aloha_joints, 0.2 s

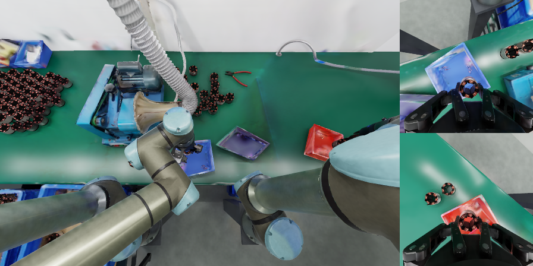R joints 25 -82 117 -125 -90 -102, 325 -625 109, 0 1 -100, -61 79 1, 49. L joints 37 -101 136 -126 -91 -33, 310 60 101, -1 0 -100, 32 95 0, 49. Camera 150 6 788, 32 0 -95, 0 -100 0
[0.645, -1.757, 2.377, -2.201, -1.582, -0.581, 0.56, 0.435, -1.438, 2.044, -2.184, -1.568, -1.777, 0.56]

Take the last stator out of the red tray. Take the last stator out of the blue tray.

[0.672, -1.887, 2.366, -2.058, -1.582, -0.394, 0.40, 0.333, -1.476, 1.985, -2.088, -1.572, -1.677, 0.40]
